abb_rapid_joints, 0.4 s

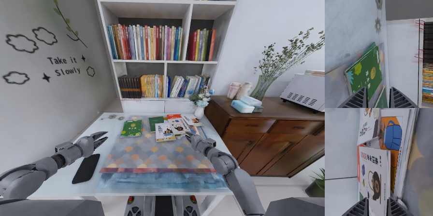R joints -96 -6 7 -122 101 -17 -29, 410 -189 72, 90 24 -37, -36 -9 -93, 25. L joints 102 5 -45 -127 -129 41 41, 316 385 150, 91 -17 -37, 37 -7 93, 30. Base. Camera -120 24 609, 87 -2 -49, -1 -100 2
T_ROB_R: MoveAbsJ [-95.9,-6.1,6.9,-121.7,100.9,-17.4,-28.8], vmax, fine, tool0;
T_ROB_R: g_MoveTo 24.8;
T_ROB_L: MoveAbsJ [101.9,4.9,-44.9,-127.2,-129.0,40.8,41.3], vmax, fine, tool0;
T_ROB_L: g_MoveTo 30.1;
Set_base [0.0,0.0,0.0];

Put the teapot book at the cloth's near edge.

T_ROB_R: MoveAbsJ [-93.9,-5.5,8.3,-118.4,100.6,-19.3,-27.5], vmax, fine, tool0;
T_ROB_R: g_MoveTo 24.0;
T_ROB_L: g_MoveTo 29.6;
Set_base [-0.2,0.1,0.0];
